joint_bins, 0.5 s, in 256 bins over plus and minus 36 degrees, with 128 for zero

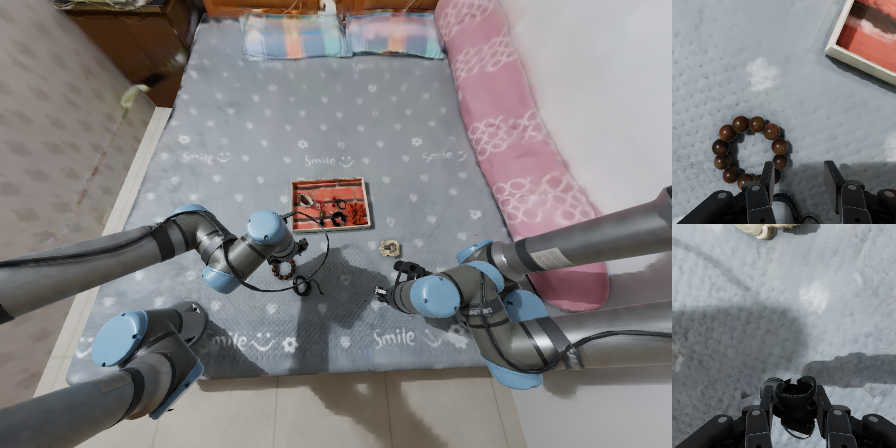R joints 14 -73 -143 -52 91 125, 56 -200 81, 0 -1 -100, -36 -93 1, 37. L joints -133 -93 -127 -51 89 -70, 211 132 77, 0 0 -100, 44 -90 0, 45. Camera 72 -3 766, 35 -4 -94, -5 -100 2

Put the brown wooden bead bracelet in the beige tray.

122 121 136 126 128 121 0 128 131 124 129 128 127 133
